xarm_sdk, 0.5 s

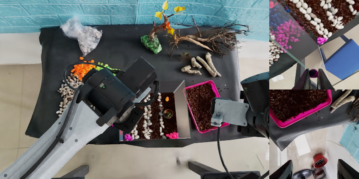R 242 -272 226, 34 -24 -91, 93 -3 36, 55. L 227 60 191, -7 -7 -100, -60 -80 10, 12. Camera 174 37 729, 24 -2 -97, -3 -100 1
right.set_servo_cartesian([241.9, -272.3, 226.0, 158.3, 12.5, 83.0])
right.set_gripper_position(480)
left.set_servo_cartesian([226.8, 60.3, 190.9, 174.5, 1.1, -36.9])
left.set_gripper_position(101)

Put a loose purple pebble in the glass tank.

right.set_servo_cartesian([241.7, -272.2, 225.8, 158.4, 12.5, 83.1])
right.set_gripper_position(485)
left.set_servo_cartesian([241.3, 29.7, 184.9, 178.8, -1.2, -64.1])
left.set_gripper_position(68)
